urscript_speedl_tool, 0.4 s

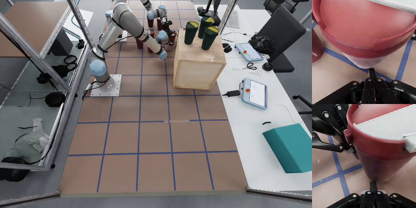R 151 963 1299, 27 74 61, 91 0 -41, 0. L 152 961 1376, 28 81 -52, -88 0 -47, 0. Camera 993, 1 87 48, 100 -1 0

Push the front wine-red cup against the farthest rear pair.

speedl(in_tool([0.018, 0.041, 0.018, 0.00, 0.00, 0.00]), a=5) # right
rq_move(255) # right
speedl(in_tool([0.026, -0.040, 0.020, 0.00, 0.00, 0.00]), a=5) # left
rq_move(255) # left
